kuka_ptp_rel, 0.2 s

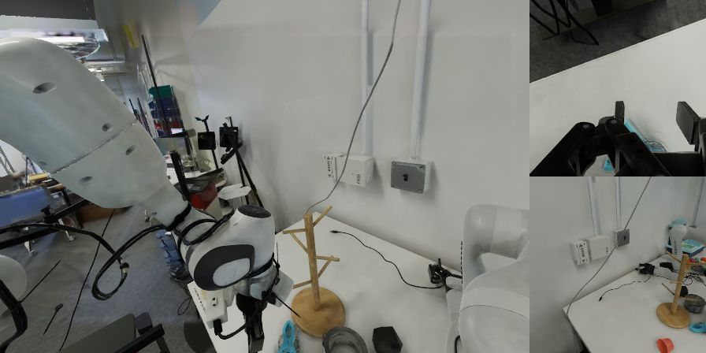R joints -40 20 30 -141 -14 146 20, 418 -56 107, -19 6 -98, 33 95 -1, 52. Camera 317 -420 641, 48 81 -32, 82 -55 -15

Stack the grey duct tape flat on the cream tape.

PTP_REL {A1 0.24, A2 0.67, A3 -1.83, A4 1.87, A5 -0.20, A6 0.25, A7 0.57}
GRIP(51.6)
